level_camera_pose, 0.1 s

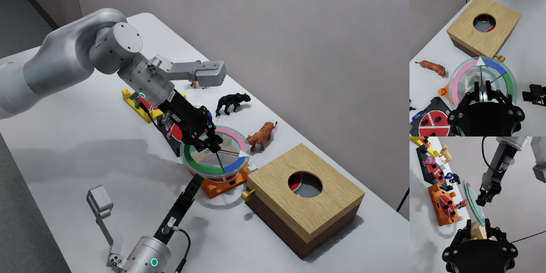R -23 601 479, 43 0 90, 34 -92 -17, 26. L 18 583 574, 68 71 -18, -26 0 -97, 13. Camera 717, 0 70 71, 100 0 0
R494650370543500590534408483026 L504646393568571482474500403013

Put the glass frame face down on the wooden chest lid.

R494650370543500590501400499026 L504646393568571482474500403000
